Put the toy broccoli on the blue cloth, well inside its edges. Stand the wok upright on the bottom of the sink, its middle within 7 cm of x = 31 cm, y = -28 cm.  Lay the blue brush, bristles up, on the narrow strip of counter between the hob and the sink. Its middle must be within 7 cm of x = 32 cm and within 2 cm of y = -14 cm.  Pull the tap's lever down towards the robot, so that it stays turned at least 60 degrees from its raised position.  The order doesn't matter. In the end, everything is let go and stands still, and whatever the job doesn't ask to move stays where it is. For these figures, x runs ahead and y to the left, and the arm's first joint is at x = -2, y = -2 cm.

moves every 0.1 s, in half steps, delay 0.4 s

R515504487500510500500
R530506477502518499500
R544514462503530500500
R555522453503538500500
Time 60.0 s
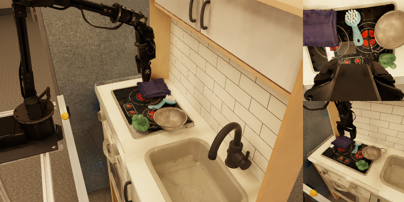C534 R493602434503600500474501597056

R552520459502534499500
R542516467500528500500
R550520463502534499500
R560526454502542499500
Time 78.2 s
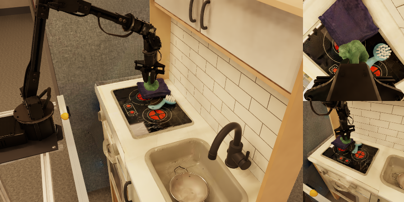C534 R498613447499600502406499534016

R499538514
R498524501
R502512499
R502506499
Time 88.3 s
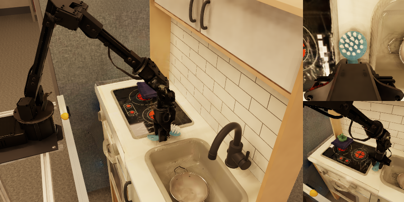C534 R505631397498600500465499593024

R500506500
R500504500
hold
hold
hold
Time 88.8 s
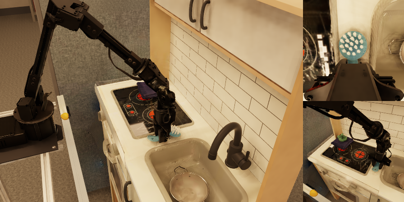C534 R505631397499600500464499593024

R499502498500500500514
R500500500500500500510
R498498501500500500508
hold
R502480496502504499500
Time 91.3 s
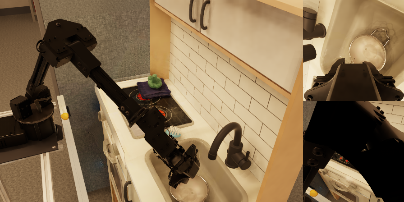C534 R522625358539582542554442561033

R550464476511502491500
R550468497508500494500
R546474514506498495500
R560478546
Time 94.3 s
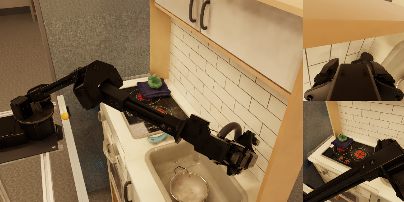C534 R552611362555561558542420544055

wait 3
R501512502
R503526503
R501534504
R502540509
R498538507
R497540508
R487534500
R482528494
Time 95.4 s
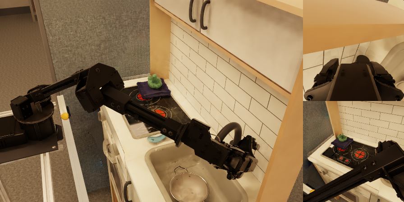C534 R553615361556561556542421545055

R471524491
R461520486
R460520484
R461526478
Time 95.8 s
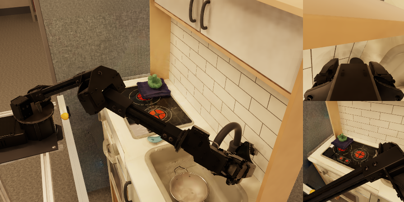C534 R553619362557560556540420545056

R465532477
R469534476
R480526480
R484526485
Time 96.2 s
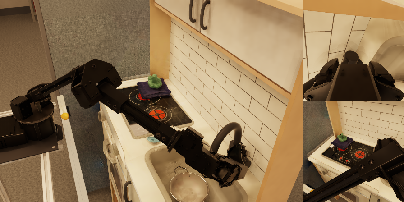C534 R548621362556560558538420546056

R487520485
R487516485
R488516486503504503500
R490514488
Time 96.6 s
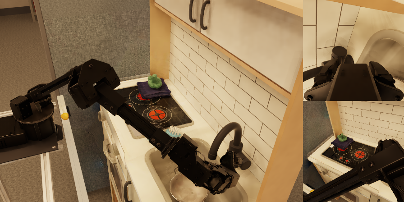C534 R545625361554560558538420547056

R490514488
R491512487
R491510489
R494506492
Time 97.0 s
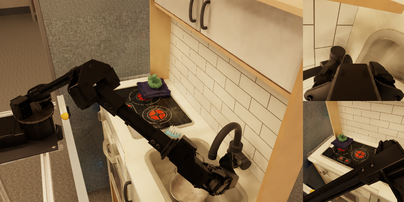C534 R545625360555560558538420546056

R496504495
R496504495
R496504495
R499500496
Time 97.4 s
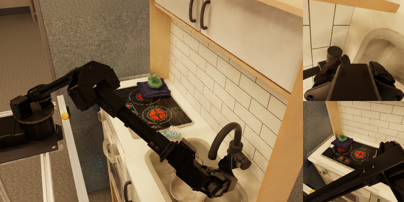C534 R544626360555560558539420545056

hold
R491488484
R484478472
R468466451
R460454434
R468454443
R483458467
R501466492496496495500
R511474509496494495500
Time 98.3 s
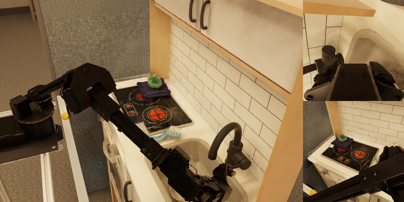C534 R536627349554561558544421543056

R513480515497494497500
R516478518499494496500
R516478518499494496500
R516480518497494497500
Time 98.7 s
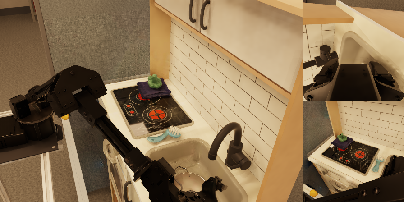C534 R532624343555561557545421542056

R512484514497496497500
R509488511
R505492506
hold
hold
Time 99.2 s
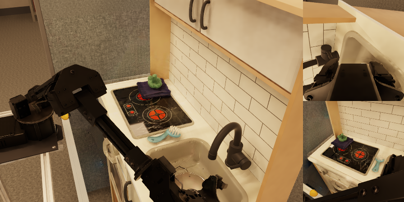C534 R533623344555561557544421542056

hold
hold
hold
hold
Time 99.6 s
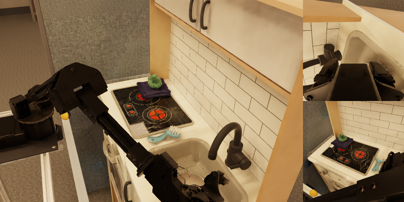C534 R533622345555561557543421543056

hold
hold
hold
hold
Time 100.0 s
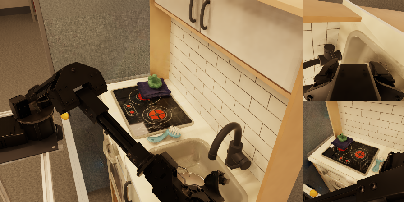C534 R533622345555561557543421543056

hold
hold
hold
hold
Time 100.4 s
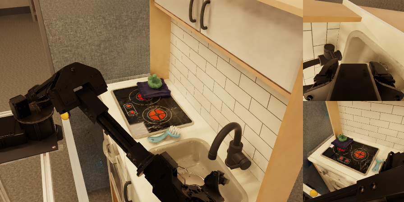C534 R533622345555561557543421543056

hold
hold
hold
hold
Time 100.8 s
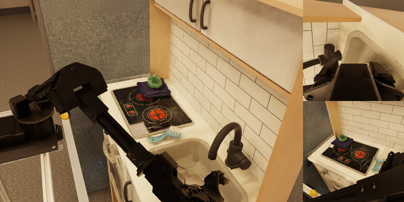C534 R533622345555561557543421543056

done
